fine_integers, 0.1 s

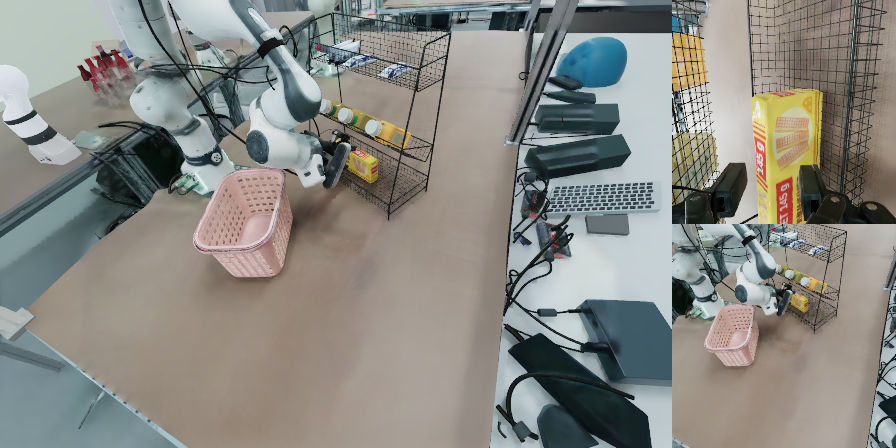R 506 126 117, 20 78 -60, -26 -54 -80, 44. Camera 845 -544 655, -36 56 -75, 90 42 -12
50613,12578,11716,-21727,4100,-790,4364

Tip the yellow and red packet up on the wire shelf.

52104,15277,9960,-21864,4306,-921,3858
